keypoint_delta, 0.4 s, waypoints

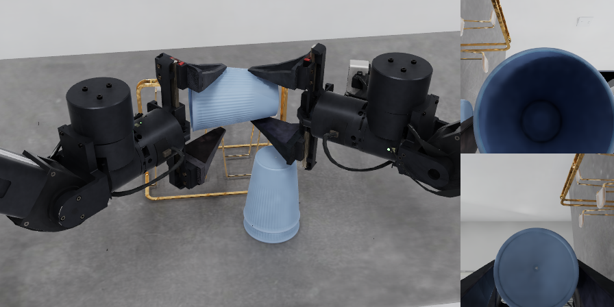R 33 368 603, -86 2 51, 1 100 -1, 65. L -14 372 593, 66 2 75, 2 -100 1, 88. Camera 598, 0 61 80, 100 0 0

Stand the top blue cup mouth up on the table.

R500500500501540500500459500 L502498503499498501500498504
